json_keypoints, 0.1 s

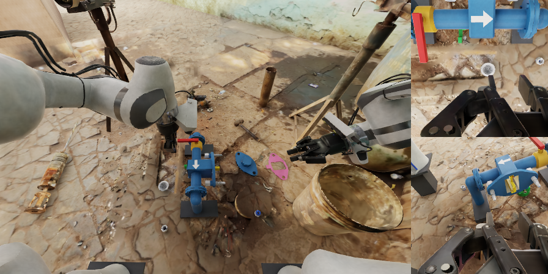R 404 -345 401, -3 86 -50, 96 -12 -27, 37. L 434 121 412, 0 0 -100, -100 -3 0, 35. Camera 60 -12 919, 64 1 -76, 1 -100 -1
{"right": {"points": [407.6, -448.7, 461.8, 376.5, -341.7, 408.9, 430.7, -348.6, 393.6]}, "left": {"points": [434.5, 120.9, 531.8, 406.8, 120.4, 411.8, 462.1, 122.2, 411.8]}}

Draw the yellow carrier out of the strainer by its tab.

{"right": {"points": [425.1, -420.4, 438.3, 395.8, -312.9, 385.4, 450.7, -319.1, 372.9]}, "left": {"points": [434.4, 120.8, 531.8, 406.6, 120.3, 411.8, 462.2, 122.1, 411.8]}}
